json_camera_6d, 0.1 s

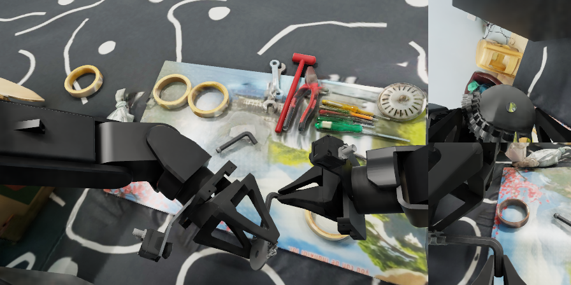R 102 75 398, -77 19 60, 20 -83 52, 8. L 52 123 353, 75 64 -17, -32 57 76, 66. Camera 554, -15 -47 -87
{"right": {"position": [0.102, 0.075, 0.398], "rotation": [-0.600, -0.528, -0.601, 0.205, -0.827, 0.523], "gripper": 0.008}, "left": {"position": [0.052, 0.123, 0.353], "rotation": [-0.581, 0.519, -0.627, -0.316, 0.566, 0.761], "gripper": 0.066}}

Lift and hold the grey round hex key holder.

{"right": {"position": [0.102, 0.075, 0.398], "rotation": [-0.600, -0.529, -0.601, 0.206, -0.827, 0.523], "gripper": 0.000}, "left": {"position": [0.052, 0.123, 0.353], "rotation": [-0.581, 0.519, -0.627, -0.316, 0.566, 0.761], "gripper": 0.025}}
